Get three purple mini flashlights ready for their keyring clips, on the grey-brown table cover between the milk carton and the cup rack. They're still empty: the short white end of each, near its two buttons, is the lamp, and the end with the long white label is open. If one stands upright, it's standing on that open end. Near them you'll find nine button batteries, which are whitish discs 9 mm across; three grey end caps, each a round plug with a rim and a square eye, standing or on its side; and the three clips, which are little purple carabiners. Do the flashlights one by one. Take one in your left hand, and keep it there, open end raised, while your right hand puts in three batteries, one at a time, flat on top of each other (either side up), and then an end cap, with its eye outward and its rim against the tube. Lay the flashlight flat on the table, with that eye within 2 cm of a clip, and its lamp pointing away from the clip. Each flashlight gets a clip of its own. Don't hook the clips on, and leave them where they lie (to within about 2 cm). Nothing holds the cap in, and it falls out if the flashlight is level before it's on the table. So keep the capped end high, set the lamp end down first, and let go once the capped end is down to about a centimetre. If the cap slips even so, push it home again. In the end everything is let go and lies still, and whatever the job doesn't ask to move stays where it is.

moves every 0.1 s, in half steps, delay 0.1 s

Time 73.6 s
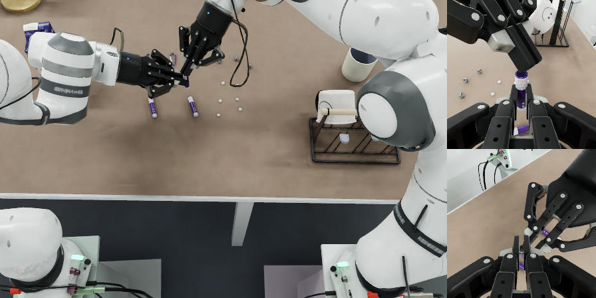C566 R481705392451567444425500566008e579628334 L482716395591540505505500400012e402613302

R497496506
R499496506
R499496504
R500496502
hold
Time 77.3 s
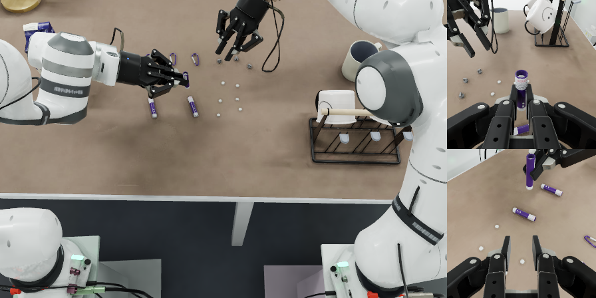C566 R504717414449565444427502568030e584638347 L482716395591540505505500400012e402613302

R565542543504494503500
R552532534503496505500
R554536536501496504500
R557542538501494504500
R563546543503494505500
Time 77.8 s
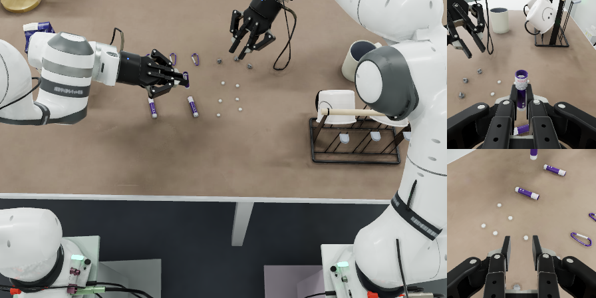C566 R513724420449566444427502569030e587643352 L482716395591540505505500400012e402613302

R557558542503494505500
R547564537503494507500
R531552525501494504500
R516548514501494504500
R507542507503494505500
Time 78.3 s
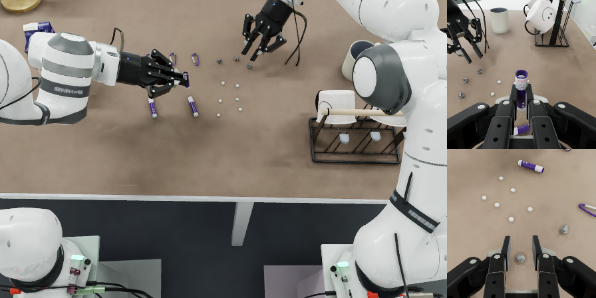C566 R521735427449565444427502568030e589650357 L482716395591540505505500400012e402613302

R506536503503494505500
R504524503506496503500
R503522505508496503500
R505520505508496503500
R506522503508496503500
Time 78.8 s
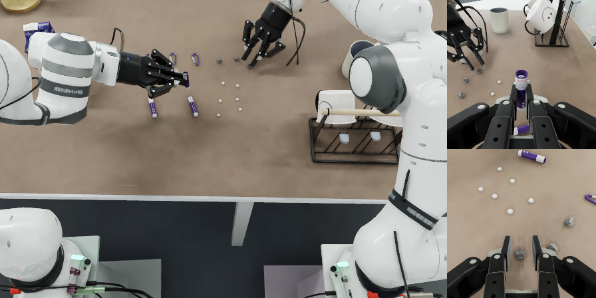C566 R522741427449564443427503568030e588654359 L482716395591540505505500400012e402613302

R506522501506496503500
R506524499506496503500
R506524499506496503500
R506524499506496503500
R506518499506496503500
